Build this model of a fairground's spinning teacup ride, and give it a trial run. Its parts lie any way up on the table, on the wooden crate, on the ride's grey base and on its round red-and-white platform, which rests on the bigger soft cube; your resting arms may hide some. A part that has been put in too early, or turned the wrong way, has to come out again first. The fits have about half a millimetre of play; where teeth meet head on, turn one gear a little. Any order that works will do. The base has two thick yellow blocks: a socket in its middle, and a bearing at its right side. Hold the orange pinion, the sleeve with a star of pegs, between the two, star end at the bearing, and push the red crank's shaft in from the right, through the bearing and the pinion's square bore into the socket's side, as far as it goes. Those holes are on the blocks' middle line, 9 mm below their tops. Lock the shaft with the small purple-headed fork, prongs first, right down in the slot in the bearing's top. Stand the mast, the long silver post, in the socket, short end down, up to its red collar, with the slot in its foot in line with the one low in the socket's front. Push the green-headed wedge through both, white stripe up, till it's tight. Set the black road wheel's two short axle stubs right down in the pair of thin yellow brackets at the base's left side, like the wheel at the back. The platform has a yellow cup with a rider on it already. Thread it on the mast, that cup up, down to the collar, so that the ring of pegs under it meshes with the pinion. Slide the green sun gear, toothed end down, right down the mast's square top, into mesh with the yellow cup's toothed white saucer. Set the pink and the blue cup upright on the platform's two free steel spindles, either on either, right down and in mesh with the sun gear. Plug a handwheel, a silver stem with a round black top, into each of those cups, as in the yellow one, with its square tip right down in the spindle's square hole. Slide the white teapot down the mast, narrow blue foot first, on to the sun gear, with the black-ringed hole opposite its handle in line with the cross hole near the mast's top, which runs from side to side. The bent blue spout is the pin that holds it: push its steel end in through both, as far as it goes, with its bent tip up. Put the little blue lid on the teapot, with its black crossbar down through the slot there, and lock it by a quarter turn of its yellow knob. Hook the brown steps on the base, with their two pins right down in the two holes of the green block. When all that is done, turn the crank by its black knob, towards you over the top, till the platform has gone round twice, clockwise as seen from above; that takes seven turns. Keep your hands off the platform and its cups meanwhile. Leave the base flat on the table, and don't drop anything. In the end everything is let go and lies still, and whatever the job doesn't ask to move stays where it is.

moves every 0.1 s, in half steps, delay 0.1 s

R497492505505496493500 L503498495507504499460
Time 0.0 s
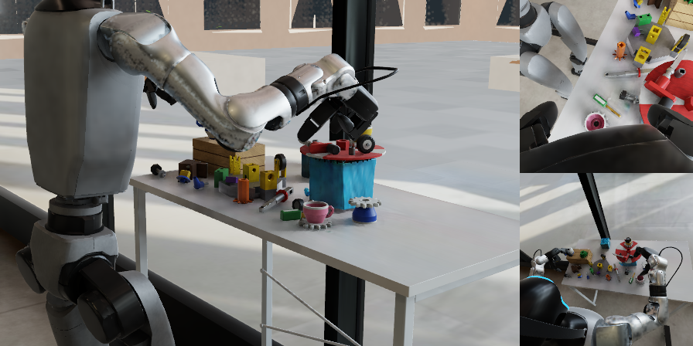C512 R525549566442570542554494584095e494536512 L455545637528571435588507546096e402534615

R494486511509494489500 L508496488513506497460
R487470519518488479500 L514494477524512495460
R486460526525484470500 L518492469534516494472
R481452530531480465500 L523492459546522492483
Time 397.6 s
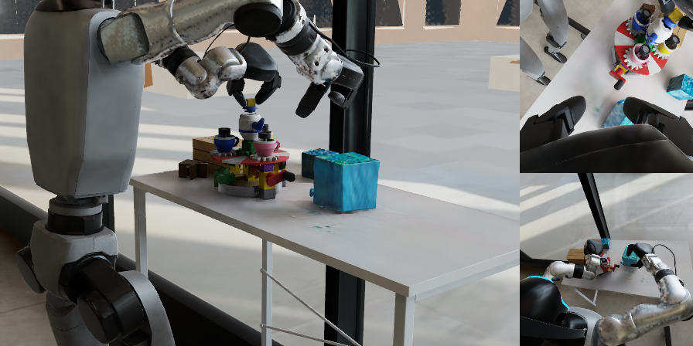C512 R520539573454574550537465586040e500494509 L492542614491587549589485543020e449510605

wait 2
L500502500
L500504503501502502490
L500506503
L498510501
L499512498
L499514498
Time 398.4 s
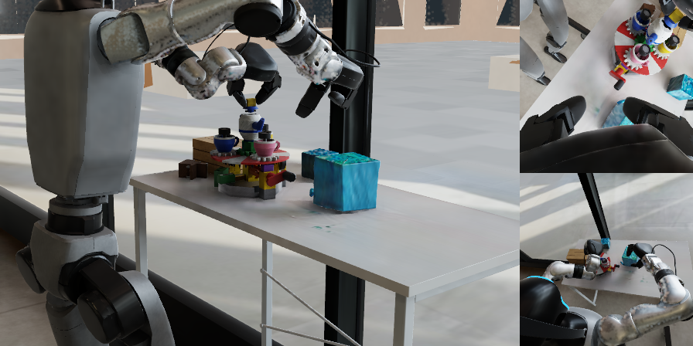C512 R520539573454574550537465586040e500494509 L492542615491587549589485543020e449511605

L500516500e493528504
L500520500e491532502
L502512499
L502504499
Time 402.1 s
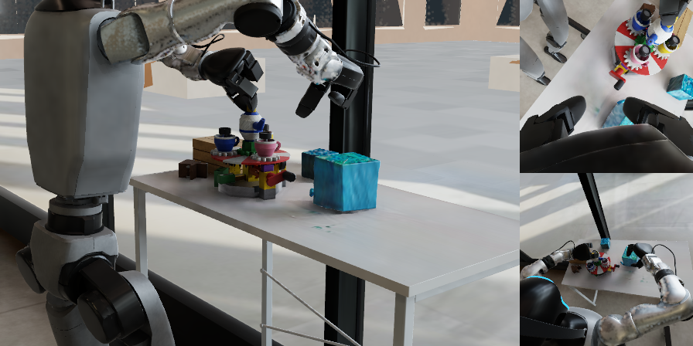C512 R520539573454574550537465586040e500494509 L492545622550586513547486413020e426508622

L500498500498510501490
hold
hold
hold
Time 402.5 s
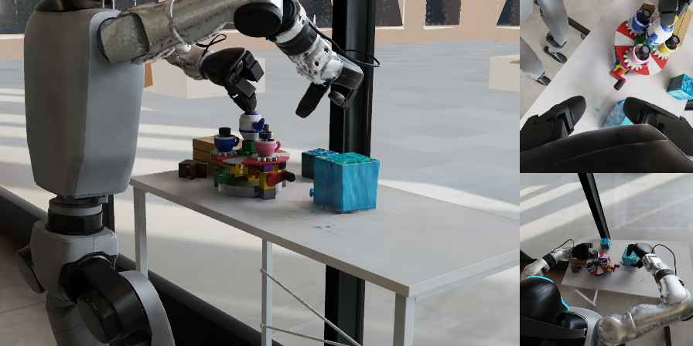C512 R520539573454574550537465586040e500494509 L492545622550586510541486410020e428507621

hold
L500498500497500500527
L500498500497500500527
L500498500497500500522
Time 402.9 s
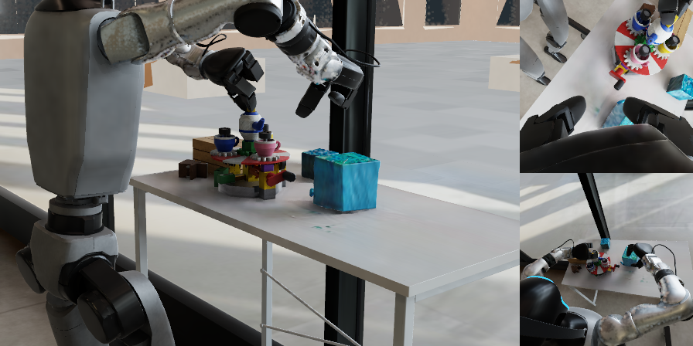C512 R520539573454574550537465586040e500494509 L492545622550586510541487410023e428507621

L504494499497500497514
L504494499499500496510
L503496500500500497507
L501496502500500497506
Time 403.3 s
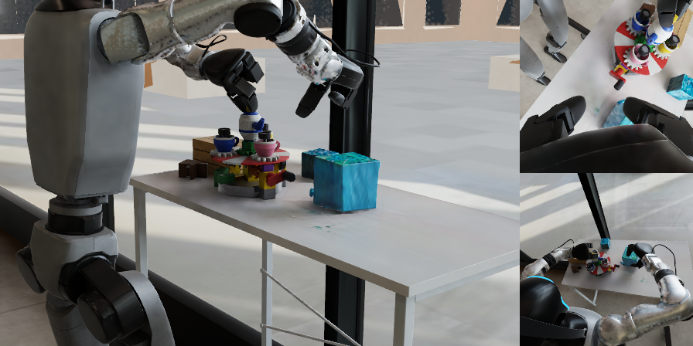C512 R520539573454574550537465586040e500494509 L492545622549586509541486410033e428507621

L501496502500500500506
L501498502500500500505
L500500500500498500505
L499500498500500500505
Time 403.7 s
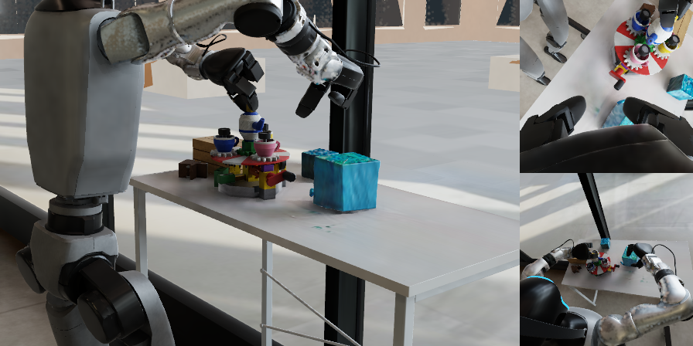C512 R520539573454574550537465586040e500494509 L492545622550586509541486410034e428507621

L500498497500500500505
L500502500500500500505
L500500503500500500505
L493490501500500500505
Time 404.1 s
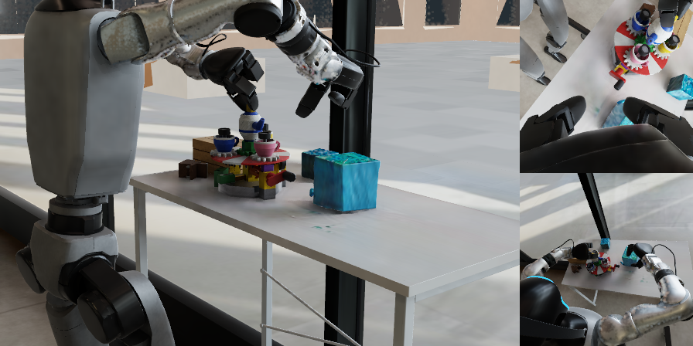C512 R520539573454574550537465586040e500494509 L492545622550586509541486410034e428507621

L486478496500500500505
L481456493497498497505
L479440494493496495505
L484428503481484485521
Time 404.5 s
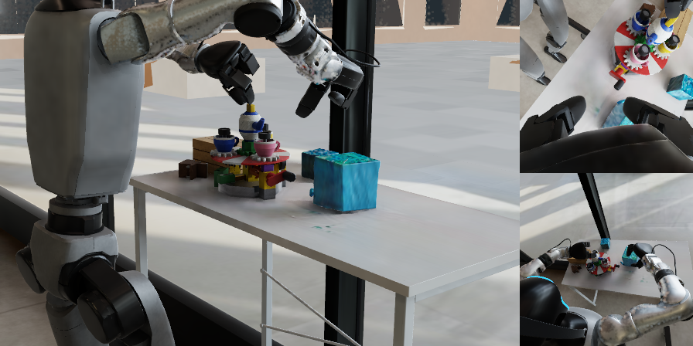C512 R520539573454574550537465586040e500494509 L489539623551586510543485411035e423505623

L489420515469474477521
L490414525458462467517
L486414533450458464512
L479424540446454465509
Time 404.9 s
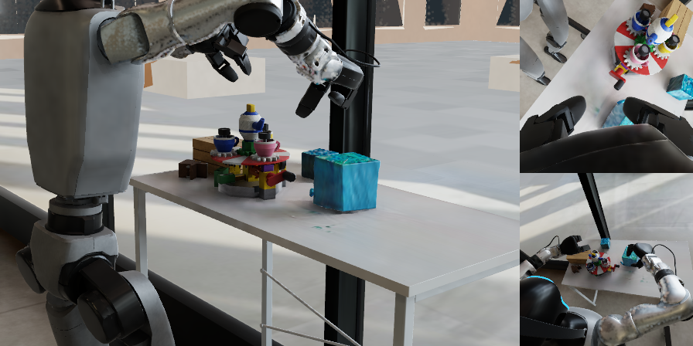C512 R520539573454574550537465586040e500494509 L486529626560580505554464424048e415502624

L473432545441454466507
L464452553441450472506
L459466557441448475505
L455488561442446482505
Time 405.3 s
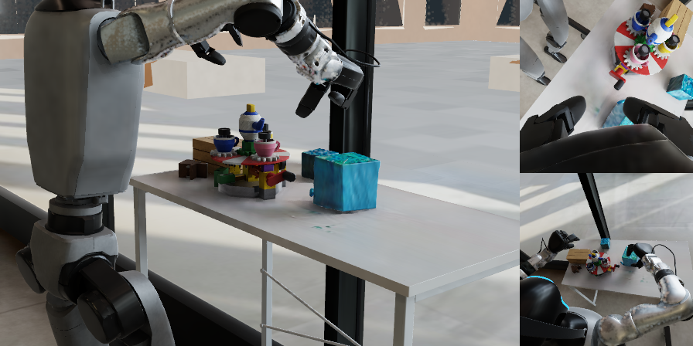C512 R520539573454574550537465586040e500494509 L480521633572569501564434460051e405503624

L451504562443444486505
L443526563444444493505
L438542560443442499505
L433564554443442505505
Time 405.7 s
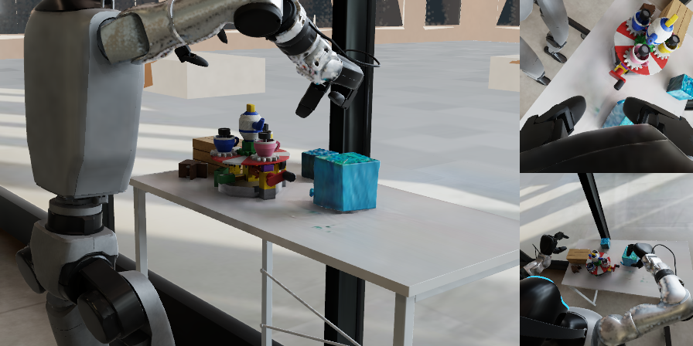C512 R520539573454574550537465586040e500494509 L470524643576565504564425514051e398503622

L429578549444442509500e474514491
L425596542445442516500e478518493
L424598535448444519500
L426600522451448519500
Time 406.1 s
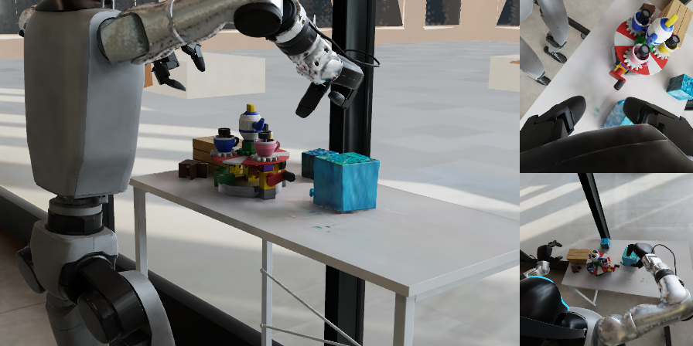C512 R520539573454574550537465586040e500494509 L459537648569572505559440555051e394505621

L427610514449450521500
L436614503449454518500
L445612501451458517500
L459608499455462513500
